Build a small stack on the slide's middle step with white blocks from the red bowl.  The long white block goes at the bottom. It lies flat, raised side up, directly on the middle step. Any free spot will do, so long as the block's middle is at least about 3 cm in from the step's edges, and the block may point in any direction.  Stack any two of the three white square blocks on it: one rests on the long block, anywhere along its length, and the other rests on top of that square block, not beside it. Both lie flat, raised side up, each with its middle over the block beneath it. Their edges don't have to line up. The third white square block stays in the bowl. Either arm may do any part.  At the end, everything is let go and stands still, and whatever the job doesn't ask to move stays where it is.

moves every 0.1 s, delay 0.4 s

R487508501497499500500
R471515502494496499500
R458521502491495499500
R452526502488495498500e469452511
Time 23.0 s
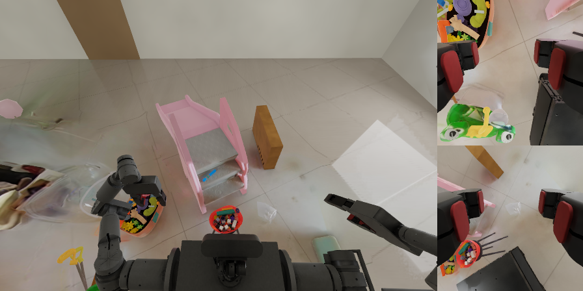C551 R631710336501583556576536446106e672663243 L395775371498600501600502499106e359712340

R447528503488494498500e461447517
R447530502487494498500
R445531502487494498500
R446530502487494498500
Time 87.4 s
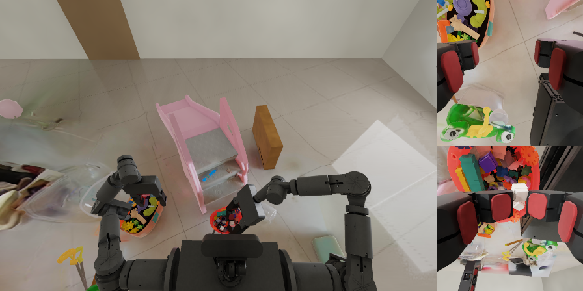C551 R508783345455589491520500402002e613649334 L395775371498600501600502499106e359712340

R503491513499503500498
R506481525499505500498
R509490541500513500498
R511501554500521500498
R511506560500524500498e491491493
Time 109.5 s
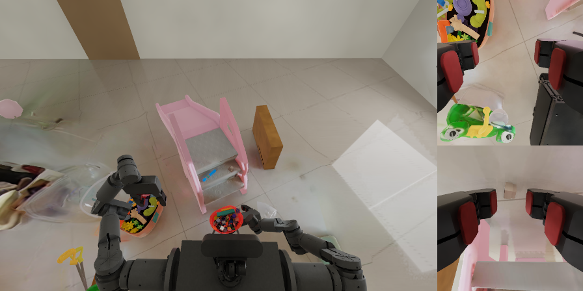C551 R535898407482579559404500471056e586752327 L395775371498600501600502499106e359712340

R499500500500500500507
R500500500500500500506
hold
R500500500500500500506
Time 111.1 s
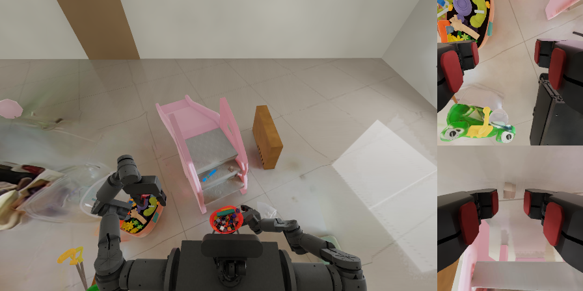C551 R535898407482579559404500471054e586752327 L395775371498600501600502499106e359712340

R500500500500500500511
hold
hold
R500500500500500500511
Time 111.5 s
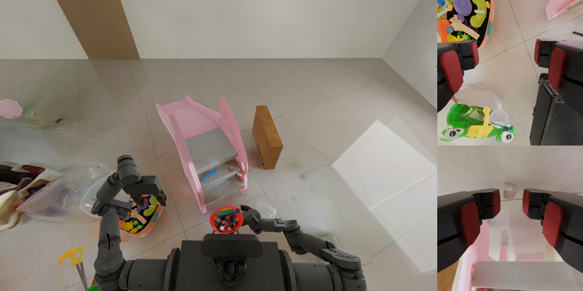C551 R535898407482579559404500471057e586752327 L395775371498600501600502499106e359712340

hold
hold
R500500500500500500510
hold
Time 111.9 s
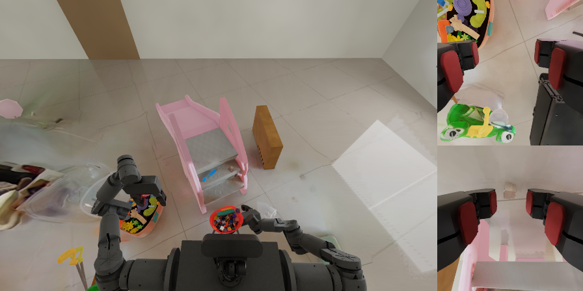C551 R535898407482579559404500471062e587752327 L395775371498600501600502499106e359712340

hold
R500500500500500500511
hold
hold
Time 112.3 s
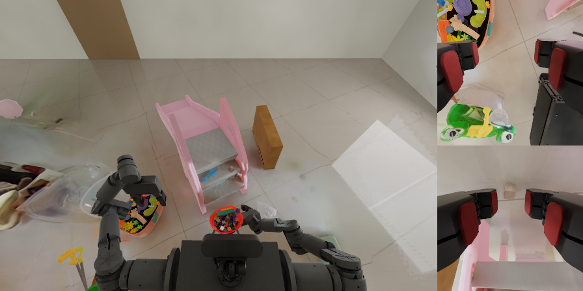C551 R535898407482579559404500471054e587752327 L395775371498600501600502499106e359712340

R500500500500500500511
hold
hold
R500500500500500500510
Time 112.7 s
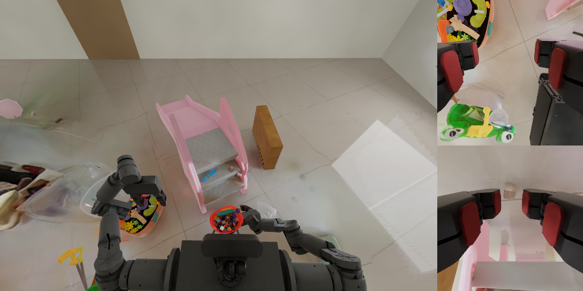C551 R535898407482579559404500471056e587752327 L395775371498600501600502499106e359712340

hold
hold
R500500500500500500507
hold
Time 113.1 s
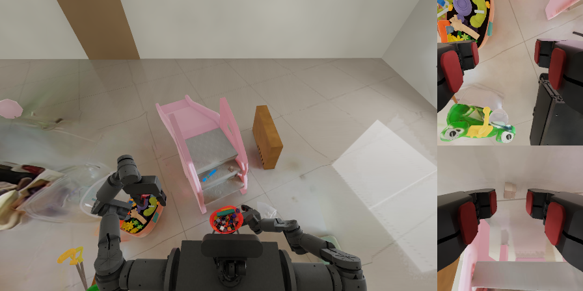C551 R535898407482579559404500471064e587752327 L395775371498600501600502499106e359712340

hold
R500500500500500500507
hold
hold
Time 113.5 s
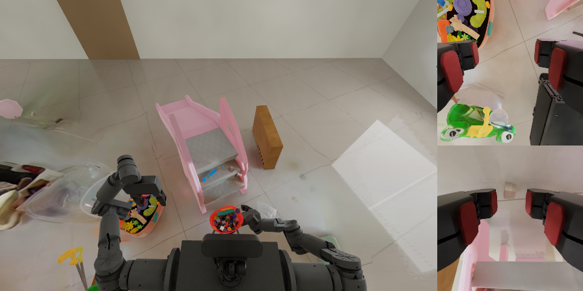C551 R535898407482579559404500471055e587752327 L395775371498600501600502499106e359712340

R500500501500500500507
R500500500500500500506
hold
R500500500500500500506
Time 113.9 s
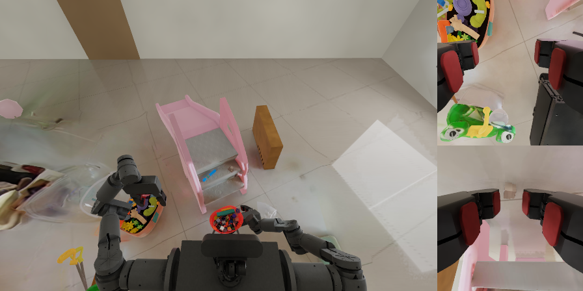C551 R535898407482579559404500471050e586752327 L395775371498600501600502499106e359712340

R500500501500500500507
hold
R499500499500500500505
R500500500500500500507
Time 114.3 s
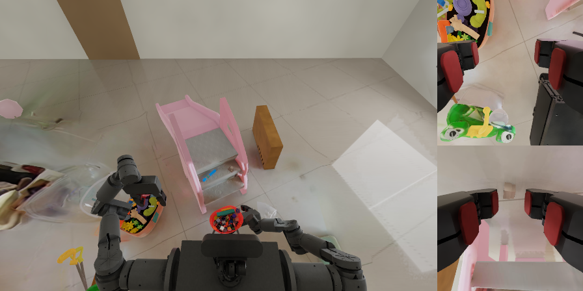C551 R535898407482579559404500471060e586752327 L395775371498600501600502499106e359712340

hold
R500500500500500500505
R500500500500500500506
hold
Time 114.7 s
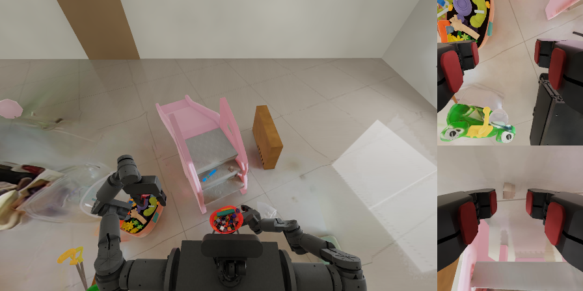C551 R535898407481579558404499470063e586752327 L395775371498600501600502499106e359712340

R500500500500500500506
R500500500500500500507
hold
hold
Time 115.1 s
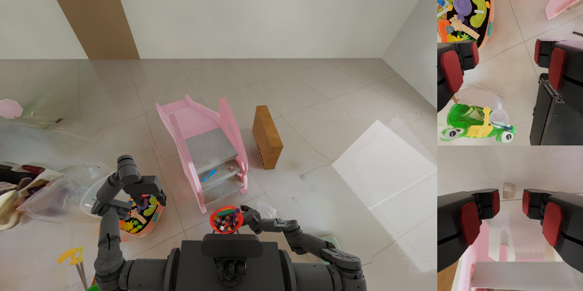C551 R535898407481579558404499470051e586752327 L395775371498600501600502499106e359712340

R500500500500500500508
hold
R500500500500500500505
R500500500500500500507
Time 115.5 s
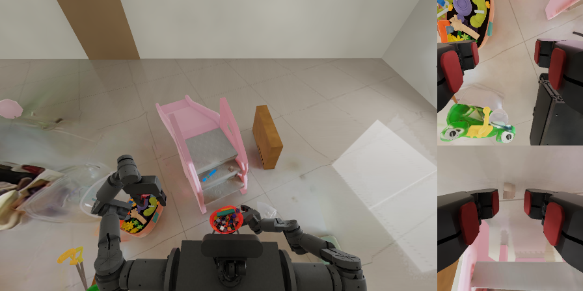C551 R535898407481579559404499470059e586752327 L395775371498600501600502499106e359712340

hold
hold
R500500500500500500507
hold
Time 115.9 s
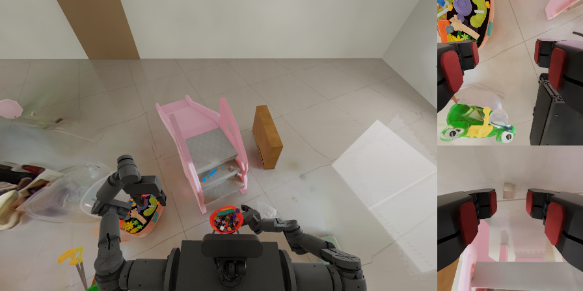C551 R535898407481579559404499470059e586752327 L395775371498600501600502499106e359712340

hold
R500500500500500500507
hold
R500500500500500500505
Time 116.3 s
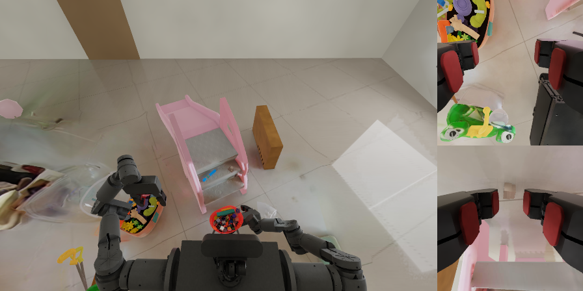C551 R535898407481579559404499470054e586752327 L395775371498600501600502499106e359712340

R500500500500500500508
hold
hold
R500500500500500500508
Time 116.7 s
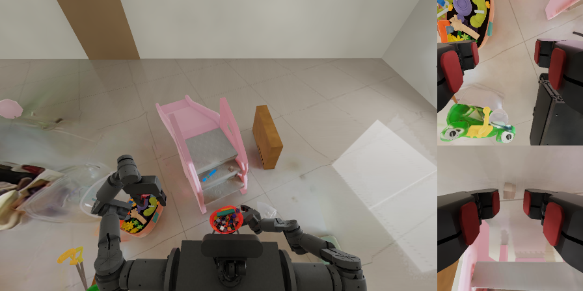C551 R535898407482579559404500470058e586752327 L395775371498600501600502499106e359712340

hold
hold
R500500500500500500510
hold
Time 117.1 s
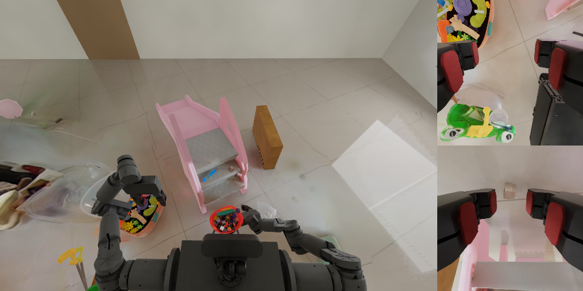C551 R535898407482579559404500471061e586752327 L395775371498600501600502499106e359712340

hold
R502501501500497500510
R504501502500494500500
R504501502500496500500
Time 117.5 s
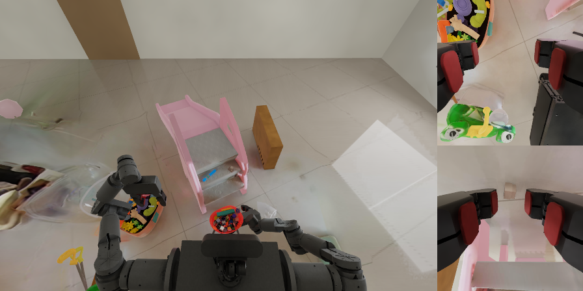C551 R535898407482579559404500471053e587752327 L395775371498600501600502499106e359712340

R502501501500499500509
hold
hold
R499500500500500500509
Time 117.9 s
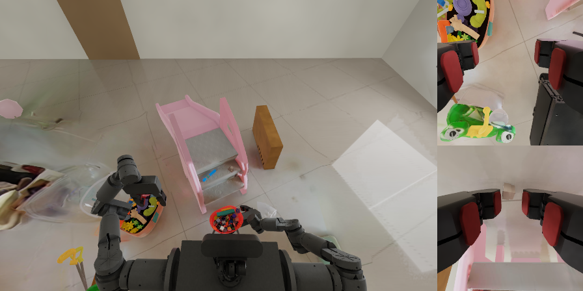C551 R535898407478579557406499466055e589752328 L395775371498600501600502499106e359712340

hold
hold
R500500500500500500507
hold
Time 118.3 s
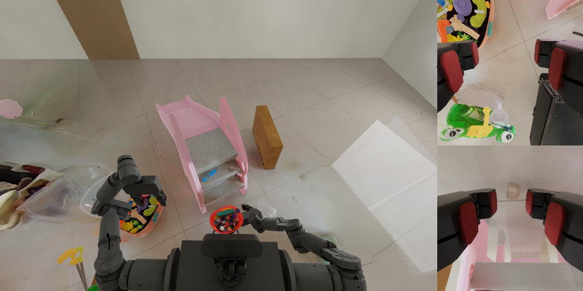C551 R537898408479579558406500466063e590752328 L395775371498600501600502499106e359712340

hold
R500500500500500500508
R500500500500500500505
hold
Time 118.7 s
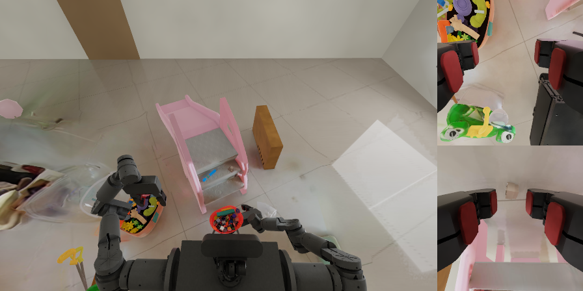C551 R536898408478579557406499465056e589752328 L395775371498600501600502499106e359712340

R501500500500500500508
R500500500500500500505
Re495499500
R500500500500500500508
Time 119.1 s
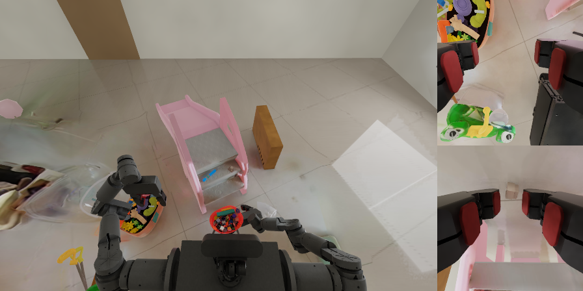C551 R536898408478579557406500465049e589752328 L395775371498600501600502499106e359712340

hold
hold
R500500500500500500507
hold
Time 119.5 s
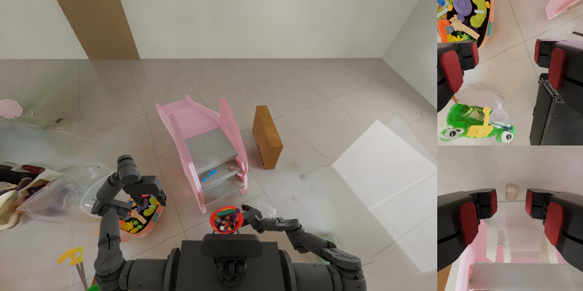C551 R536899407478579557406499465062e589751328 L395775371498600501600502499106e359712340

hold
R500500500500501500508
R500500500500501500505
hold
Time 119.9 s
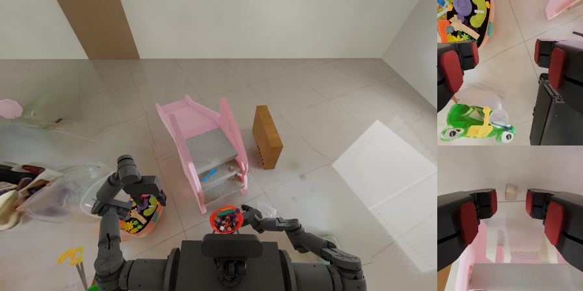C551 R536899407478579557406499465063e589751328 L395775371498600501600502499106e359712340

R501500500500500500507
R500500500500500500506
hold
R500500500500500500506
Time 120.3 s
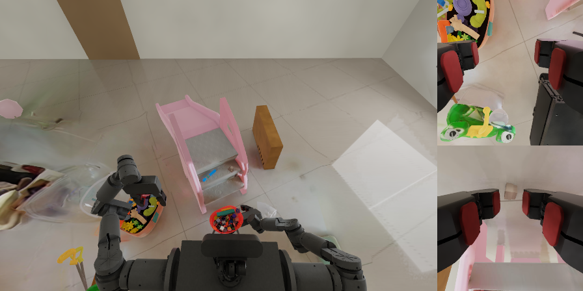C551 R536898407478579557406499466055e588751328 L395775371498600501600502499106e359712340

R500503501501500499460
R500505502501500499460
R500503501500500500494
R499502498500500500479
